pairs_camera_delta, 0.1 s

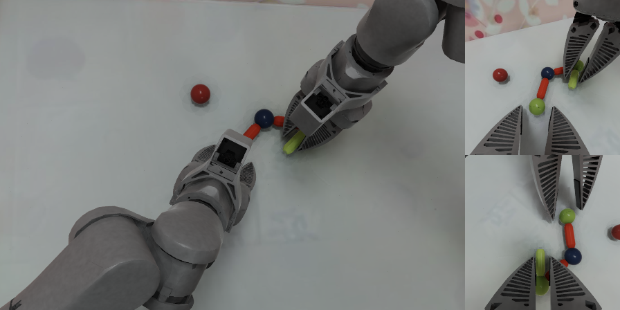R 108 -31 811, -26 39 88, -70 -71 11, 26. L -4 10 790, 15 -27 95, 90 44 -2, 55. Camera 799, 9 -24 -97

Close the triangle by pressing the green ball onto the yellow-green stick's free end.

R: position x=+0 y=+7 z=+10 rotation rx=-0.1 ry=+0.1 rz=-0.4 grip=+1 | L: position x=+3 y=-7 z=+10 rotation rx=+0.2 ry=+0.1 rz=-0.2 grip=+1
